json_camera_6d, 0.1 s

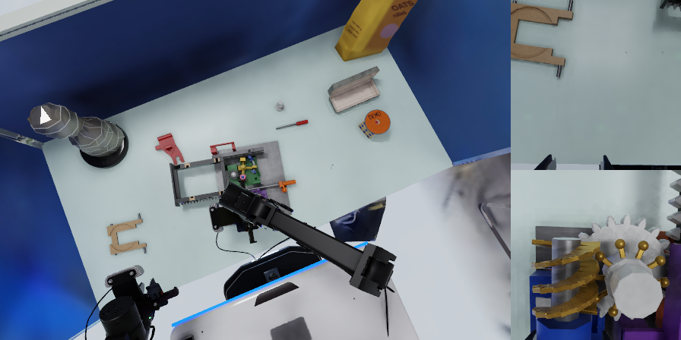R -42 127 896, -25 19 95, -17 -97 15, 35. L -264 281 740, -16 -30 94, 93 -36 5, 28. Camera 968, 0 -15 -99
{"right": {"position": [-0.042, 0.127, 0.896], "rotation": [-0.954, 0.124, -0.272, -0.169, -0.974, 0.151], "gripper": 0.035}, "left": {"position": [-0.264, 0.281, 0.740], "rotation": [-0.320, -0.886, -0.335, 0.933, -0.356, 0.051], "gripper": 0.028}}

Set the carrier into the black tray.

{"right": {"position": [-0.039, 0.126, 0.887], "rotation": [-0.953, 0.127, -0.275, -0.173, -0.973, 0.153], "gripper": 0.035}, "left": {"position": [-0.264, 0.281, 0.740], "rotation": [-0.321, -0.886, -0.335, 0.933, -0.357, 0.050], "gripper": 0.028}}
